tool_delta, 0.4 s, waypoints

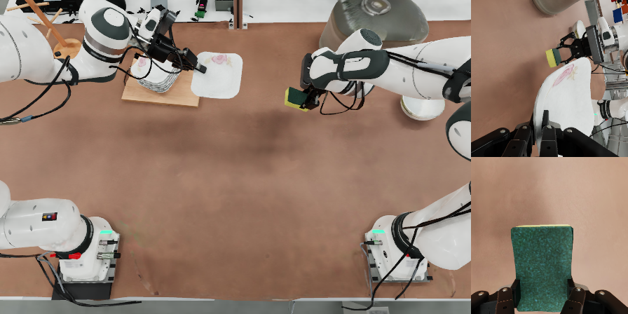R 248 922 584, -32 95 4, 16 1 99, 54. L -118 739 585, 82 56 -13, 48 -80 -35, 10. Camera 1032, -1 93 36, 100 1 0

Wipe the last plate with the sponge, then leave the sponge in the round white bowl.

R540428406499543500459 L502508513500500500490
